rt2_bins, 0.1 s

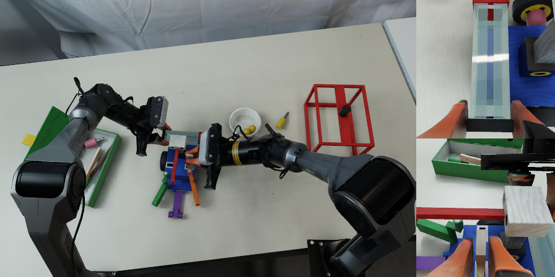R 274 36 128, 20 85 -49, 97 -23 0, 6. L 367 100 73, -13 -55 -82, -97 23 0, 31. Camera 9 -5 867, 39 -1 -92, -12 -99 -4

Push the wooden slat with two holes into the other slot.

0 128 127 122 126 129 128 255 128 128 128 128 128 128 255
